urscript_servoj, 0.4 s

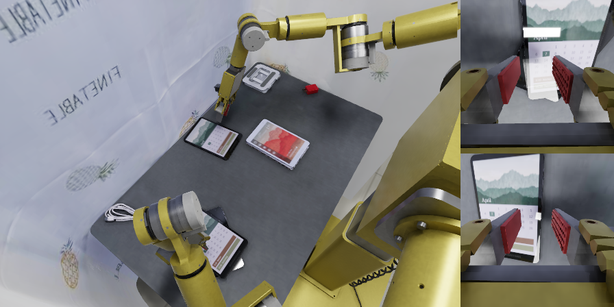R joints -32 100 -146 42 49 -74 -146, 620 -109 60, 10 27 -96, 15 -96 -26, 38. L joints -110 -88 112 -119 -27 134 -39, 372 338 67, -7 -17 -98, 0 -99 17, 38. Camera 187 444 876, 32 -44 -84, -82 -58 0
servoj([-0.5505, 1.7477, -2.5566, 0.7347, 0.8532, -1.2888, -2.5466]) # right
rq_move(139) # right
servoj([-1.9192, -1.5424, 1.9484, -2.0699, -0.4716, 2.3339, -0.6824]) # left
rq_move(138) # left

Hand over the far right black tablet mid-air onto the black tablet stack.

servoj([-0.5501, 1.7477, -2.5566, 0.7332, 0.8538, -1.2886, -2.5480]) # right
rq_move(131) # right
servoj([-1.9944, -1.5835, 2.0418, -1.9127, -0.4807, 2.1770, -0.7387]) # left
rq_move(133) # left
